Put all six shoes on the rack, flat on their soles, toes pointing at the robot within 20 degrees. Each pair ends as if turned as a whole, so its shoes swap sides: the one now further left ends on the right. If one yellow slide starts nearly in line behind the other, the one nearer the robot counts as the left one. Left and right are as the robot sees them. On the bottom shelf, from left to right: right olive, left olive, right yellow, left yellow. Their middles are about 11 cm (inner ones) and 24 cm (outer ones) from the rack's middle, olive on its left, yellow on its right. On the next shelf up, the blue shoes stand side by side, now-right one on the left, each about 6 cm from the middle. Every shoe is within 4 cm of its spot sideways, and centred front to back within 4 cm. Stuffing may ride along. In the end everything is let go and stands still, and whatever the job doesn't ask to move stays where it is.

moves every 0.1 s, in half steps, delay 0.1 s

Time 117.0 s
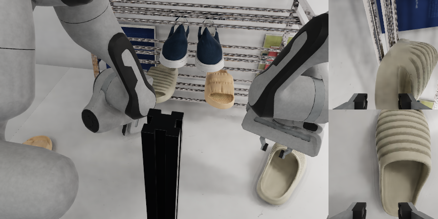C541 R577654383491598485584500445036e584513317 L491658449554535577522407528036e451531370

L485486480
L479478469
L473470462
L469464459e473462462
L468460457e470460456
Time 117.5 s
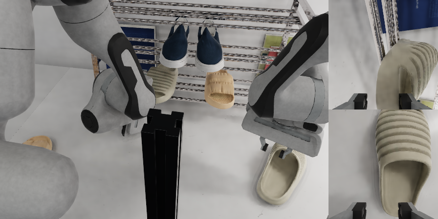C541 R577654383491598485584500445036e584513317 L490658447553536576522407529036e450530369

L471458458
L475456462
L482458463
L484460464
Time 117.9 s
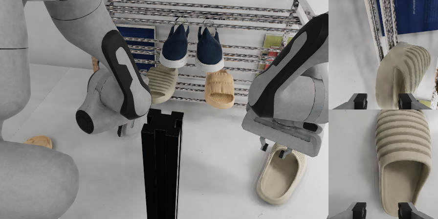C541 R577654383491598485584500445036e584513317 L487655445552536577522407529036e449528366

L484462464
L485466468
L487470472
L487474474
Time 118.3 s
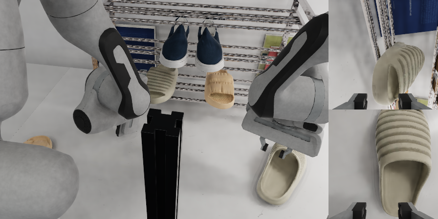C541 R577654383491598485584500445036e584513317 L486653443552536577522407528036e448526364

L490476475
L490478477
L490478479
L491480481
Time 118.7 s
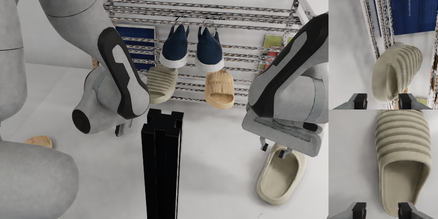C541 R577654383491598485584500445036e584513317 L486653442552536577522407528036e447525363

L493482485
L497490492
L502496498
L504502501
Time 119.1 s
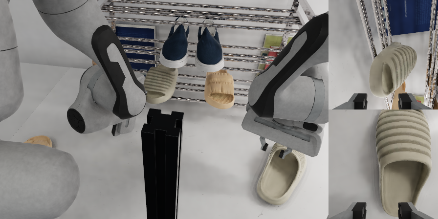C541 R577654383491598485584500445036e584513317 L484650440553536577523407527036e446523360

L505506503
L503506504
L503506504
L503506504
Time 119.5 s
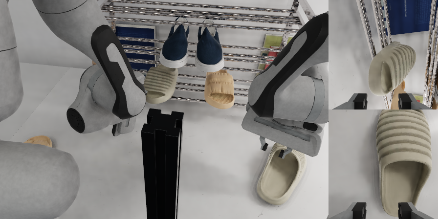C541 R577654383491598486584500445036e584513317 L485650440553535577522407528036e446523360

L501506504
L501506504
L501506504
L501506504
R500516500 L491498506500512500512
R500530500 L479492506498524500512
R502552502500498500500 L459482509498536500506
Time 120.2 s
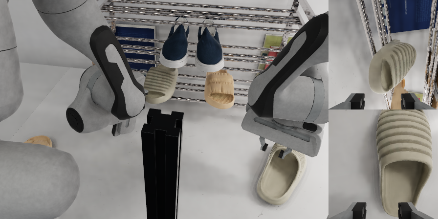C541 R576654383490598485584500445036e584514319 L485650439559536573524407527049e445523360

R502568502 L441472514500540500500
R505572505 L435464513500542502500
R506570509 L437460511502544502500
R506558513 L442456508502544502500
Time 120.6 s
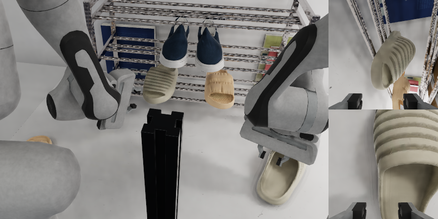C541 R577664383490598485584500446036e583517327 L477648439575537555530407522048e440523360

R506544513 L446452505502546502500
R506530513 L448454505502546502500
R506522513 L448454505502546502500
R508510509 L449458500502546502500
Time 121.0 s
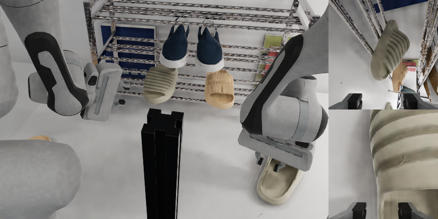C541 R577670384491598484584499446036e582521334 L469643438587537533535407514048e435523360

R507504507 L451464498502546502500
R507500505 L455470495502546502500
R507496505 L456478493504546501500
R507496505 L462486488504548501500
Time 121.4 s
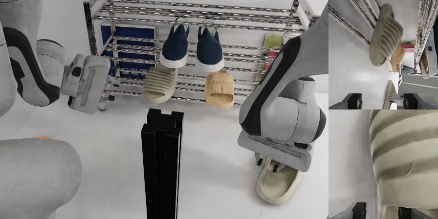C541 R577671385491598484584499446036e582522336 L462638435592538509538408505048e432523360

R507496503 L467492483504548501500
R505498503502500500464 L472498476502550502500
R504498501500500500464 L475500472504550501500
R502498500500498500480 L478500467504550499500
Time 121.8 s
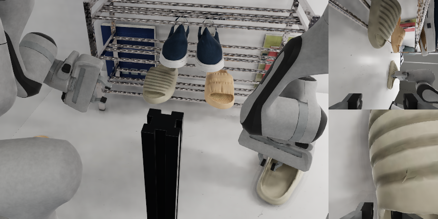C541 R578671385491598485584500446008e583522336 L457638428590540484540408496048e430525363

R500498500500498500492 L480500465506550499500
R500498500500498500492 L482500463508550499500
R500498500500500500492 L484500462508548497500
L490500479508534497500
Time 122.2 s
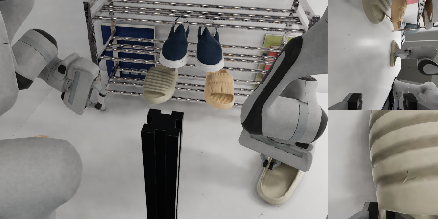C541 R578671385491598485584500446008e583522336 L454638419583540461538409487048e430526365

L498498498510520496500
L502498510510510496500
L504496513510506496500
R499468496 L505496515508504497500
